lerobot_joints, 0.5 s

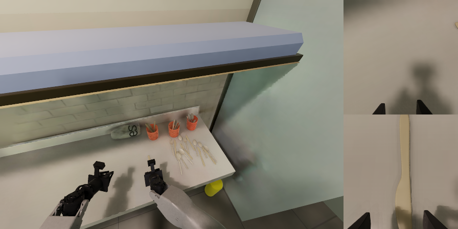R joints -5 -5 54 86 -40 -28 -38, 456 187 46, 64 31 -71, 32 -94 -12, 42. L joints -35 28 15 -117 24 34 13, 410 396 159, 76 -15 -64, -19 -98 0, 24. Torso joints -135. Base. Camera 157 61 849, 72 0 -70, 0 -100 0
{"right_j1.pos": -5.4, "right_j2.pos": -5.4, "right_j3.pos": 53.9, "right_j4.pos": 85.8, "right_j5.pos": -39.8, "right_j6.pos": -28.4, "right_j7.pos": -38.2, "right_grip.pos": 47, "left_j1.pos": -35.5, "left_j2.pos": 28.3, "left_j3.pos": 15.4, "left_j4.pos": -116.7, "left_j5.pos": 23.6, "left_j6.pos": 33.9, "left_j7.pos": 12.8, "left_grip.pos": 27, "t1.pos": -135.0, "forward.pos": 0.0, "left.pos": 0.0, "turn_left.pos": 0.0}

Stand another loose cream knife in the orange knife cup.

{"right_j1.pos": -6.2, "right_j2.pos": -4.7, "right_j3.pos": 54.2, "right_j4.pos": 82.8, "right_j5.pos": -39.6, "right_j6.pos": -26.7, "right_j7.pos": -37.0, "right_grip.pos": 47, "left_j1.pos": -35.5, "left_j2.pos": 28.3, "left_j3.pos": 15.4, "left_j4.pos": -116.7, "left_j5.pos": 23.6, "left_j6.pos": 33.9, "left_j7.pos": 12.8, "left_grip.pos": 28, "t1.pos": -135.0, "forward.pos": 0.0, "left.pos": 0.0, "turn_left.pos": 0.0}
